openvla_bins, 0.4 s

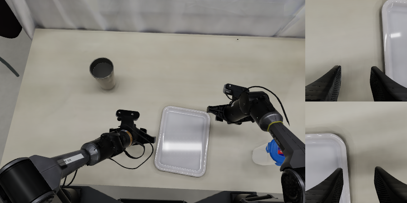R 259 61 849, -10 28 96, 97 22 3, 38. L -50 112 856, 29 -3 96, 95 14 -28, 36. Camera 912, 0 -34 -94

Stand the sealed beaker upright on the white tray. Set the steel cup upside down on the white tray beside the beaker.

159 116 111 134 134 128 109 102 105 131 156 138 126 106
